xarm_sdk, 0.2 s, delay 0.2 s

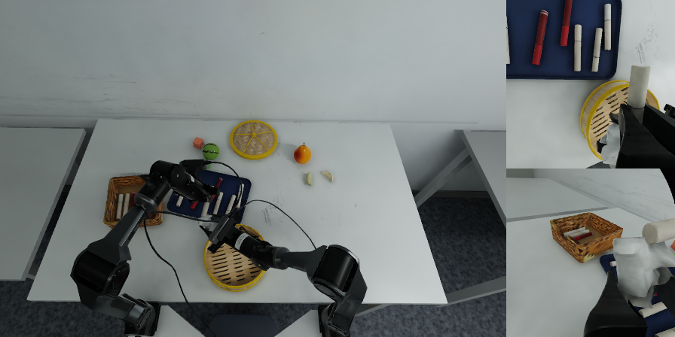R 258 105 161, 54 80 -26, 84 -53 9, 43. L 314 105 221, 16 -33 -93, -16 -94 31, 14. Camera -103 -31 1045, 54 -1 -84, 1 -100 2
right.set_servo_cartesian([258.2, 104.7, 161.3, 160.9, -74.2, 76.0])
right.set_gripper_position(367)
left.set_servo_cartesian([314.0, 104.8, 221.4, 161.8, -11.6, -5.8])
left.set_gripper_position(122)

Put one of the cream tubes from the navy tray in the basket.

right.set_servo_cartesian([291.5, 98.9, 173.9, 158.0, -75.5, 78.1])
right.set_gripper_position(324)
left.set_servo_cartesian([314.4, 104.6, 220.5, 161.8, -11.5, -5.8])
left.set_gripper_position(0)
